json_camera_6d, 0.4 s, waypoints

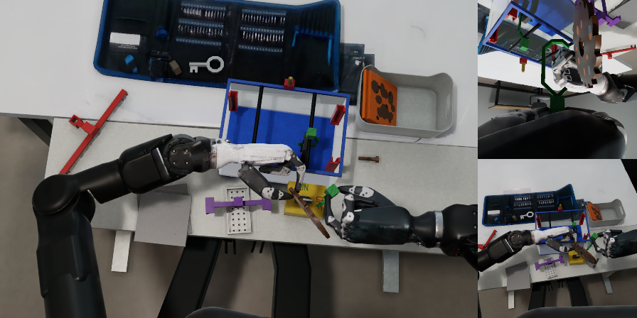R 152 54 957, -48 -49 73, -81 56 -16, 15, tips -33 91 167, -36 131 177, -33 94 115, -52 95 112, -70 99 108. L 102 63 1059, 61 79 -3, 79 -61 3, 4, tips 4 96 162, 5 128 172, 14 99 111, 32 102 111, 50 107 111. Camera 1279, 0 -25 -97
{"right": {"position": [0.152, 0.054, 0.957], "rotation": [0.331, 0.667, 0.667, -0.813, 0.561, -0.158], "gripper": 0.015, "thumb": [-0.033, 0.091, 0.167], "index": [-0.036, 0.131, 0.177], "middle": [-0.033, 0.094, 0.115], "ring": [-0.052, 0.095, 0.112], "little": [-0.070, 0.099, 0.108]}, "left": {"position": [0.102, 0.063, 1.059], "rotation": [-0.002, 0.039, 0.999, 0.794, -0.608, 0.025], "gripper": 0.004, "thumb": [0.004, 0.096, 0.162], "index": [0.005, 0.128, 0.172], "middle": [0.014, 0.099, 0.111], "ring": [0.032, 0.102, 0.111], "little": [0.050, 0.107, 0.111]}}

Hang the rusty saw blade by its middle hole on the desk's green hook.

{"right": {"position": [0.152, 0.055, 0.958], "rotation": [0.326, 0.676, 0.661, -0.819, 0.551, -0.159], "gripper": 0.000, "thumb": [-0.033, 0.090, 0.167], "index": [-0.035, 0.131, 0.177], "middle": [-0.033, 0.094, 0.115], "ring": [-0.052, 0.095, 0.112], "little": [-0.070, 0.099, 0.108]}, "left": {"position": [0.117, 0.053, 1.062], "rotation": [-0.012, 0.037, 0.999, 0.789, -0.614, 0.032], "gripper": 0.000, "thumb": [0.004, 0.096, 0.162], "index": [0.005, 0.129, 0.172], "middle": [0.014, 0.099, 0.111], "ring": [0.032, 0.102, 0.111], "little": [0.050, 0.107, 0.111]}}
